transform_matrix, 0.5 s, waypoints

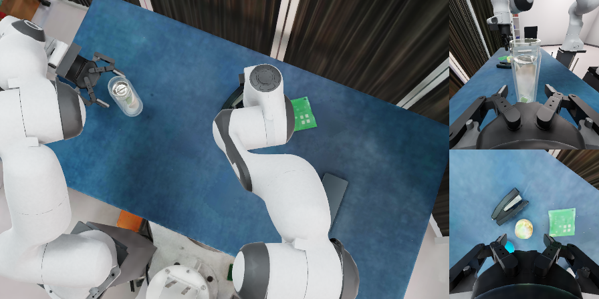R 567 58 87, -1 -1 -100, 63 -78 0, 85. L 419 432 107, 9 -93 -36, -100 -9 -1, 85. Camera 218 -64 1473, 16 11 -98, 53 -85 -1
right matrix: 0.776 0.631 -0.005 0.567 0.631 -0.776 -0.006 0.058 -0.008 0.002 -1.000 0.087; gripper: 0.085
left matrix: 0.023 -0.996 0.086 0.419 -0.364 -0.089 -0.927 0.432 0.931 -0.011 -0.365 0.107; gripper: 0.085

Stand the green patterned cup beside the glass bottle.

right matrix: 0.775 0.631 -0.006 0.564 0.631 -0.775 -0.006 0.062 -0.008 0.001 -1.000 0.046
left matrix: 0.212 -0.975 0.063 0.411 -0.480 -0.160 -0.863 0.475 0.851 0.153 -0.502 0.169
